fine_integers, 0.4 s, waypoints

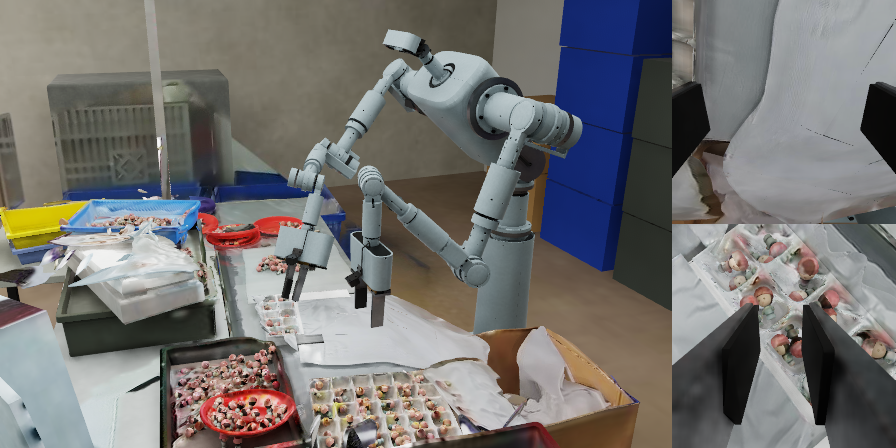R 574 160 84, 38 34 -86, 66 -75 0, 24. L 456 407 134, 1 -1 -100, 1 -100 1, 88. Camera 999 1680 857, -32 -88 -34, -94 34 0
57378,16014,8442,-26804,-10004,-7297,2359,45581,40743,13404,31306,154,169,8778

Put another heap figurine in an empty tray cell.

55649,13001,11041,-26871,-9897,-7248,2331,45581,40743,13404,31304,174,183,8758
